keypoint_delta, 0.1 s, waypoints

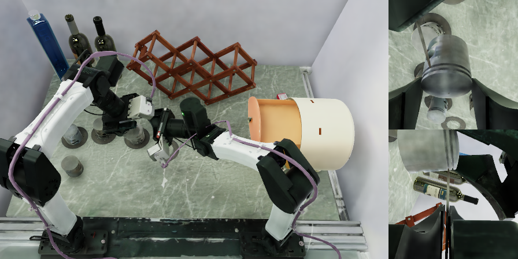R -117 735 494, -94 27 23, -29 -96 -6, 2. L -193 754 471, 37 92 8, 1 8 -100, 58. Camera 944, 4 85 52, 100 -4 0

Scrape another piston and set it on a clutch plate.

R500503500498497496500506497 L500502507514491546480511455
